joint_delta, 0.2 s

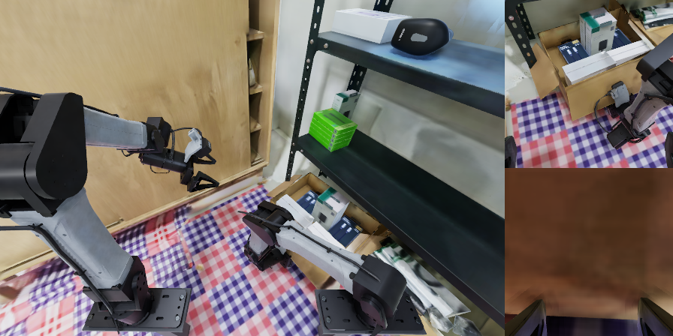R joints 44 200 110 -24 65 104, 297 -172 38, 51 -77 -39, -77 -61 19, 60. L joints 2 98 56 -32 55 70, 331 123 488, 18 -81 -55, -97 -23 2, 98. Camera -99 -5 931, 71 1 -70, 1 -100 -1

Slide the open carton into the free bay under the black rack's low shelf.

R456480479527571487501 L500500500500500500501
